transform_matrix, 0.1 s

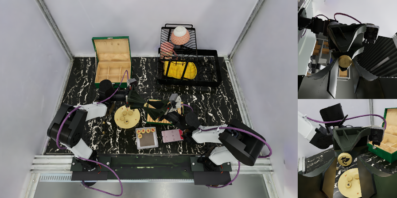R 221 9 238, 48 82 32, 88 -43 -21, 38. L 234 30 234, -10 -99 1, 23 -2 97, 25. Camera -163 -6 950, 51 1 -86, 0 -100 -1
right matrix: 0.029 0.878 0.478 0.221 -0.382 -0.432 0.817 0.009 0.924 -0.207 0.323 0.238; gripper: 0.038
left matrix: 0.968 0.230 -0.100 0.234 -0.099 -0.015 -0.995 0.030 -0.230 0.973 0.008 0.234; gripper: 0.025

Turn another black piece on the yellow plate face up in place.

right matrix: 0.033 0.882 0.469 0.221 -0.382 -0.423 0.822 0.009 0.924 -0.206 0.323 0.238; gripper: 0.016
left matrix: 0.968 0.233 -0.094 0.234 -0.093 -0.016 -0.996 0.030 -0.233 0.972 0.006 0.233; gripper: 0.014
